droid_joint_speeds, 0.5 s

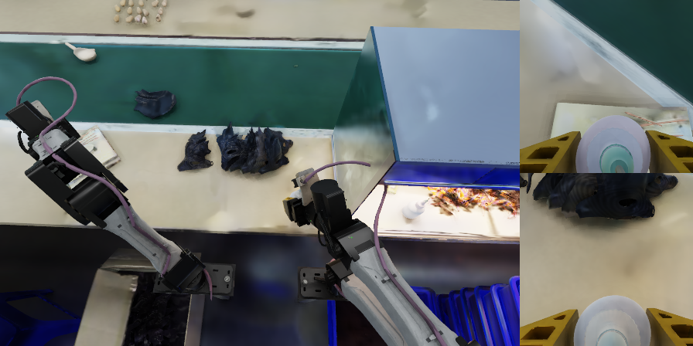R joints 27 36 18 -25 -3 4, 205 -77 85, 63 38 -68, 45 -89 -8, 43. L joints 51 121 88 -8 4 4, 373 628 100, 54 54 -65, 70 -71 0, 41. Camera -82 13 810, 44 2 -90, 4 -100 0

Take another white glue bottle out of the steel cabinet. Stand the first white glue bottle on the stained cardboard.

[-0.01, 0.42, -0.12, 0.54, 0.02, -0.07, 0.57, 0.01, 0.22, 0.21, 0.03, -0.07, -0.08, 0.59]
